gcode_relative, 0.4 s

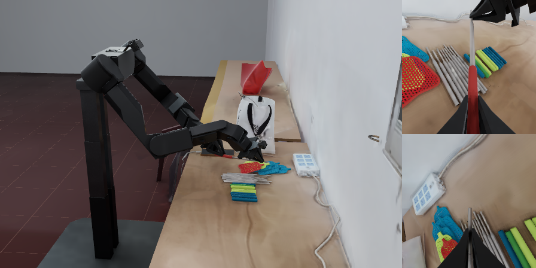R 648 -160 127, 66 21 -72, -38 -73 -56, 4. L 479 -36 96, 66 -64 -40, -58 -77 27, 12. Camera 573 -1763 821, -10 93 -34, 99 11 0

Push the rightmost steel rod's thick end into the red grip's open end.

T1 G91 G1 X0.0 Y0.0 Z0.0 A0.0 B0.0 C0.0 S0.0
T2 G91 G1 X3.7 Y-1.9 Z-0.1 A-1.3 B-1.9 C-0.2 S0.0
